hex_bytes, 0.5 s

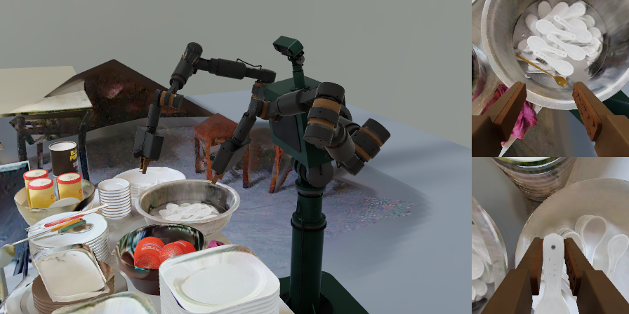R -347 684 1738, -23 96 -16, -58 0 82, 14. L -57 614 1485, -41 89 20, 43 0 90, 36. Base. Camera 834, 0 34 94, 100 0 0

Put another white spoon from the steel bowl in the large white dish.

769D82A1C7A6812923FFF8008008008008008008088008007FC
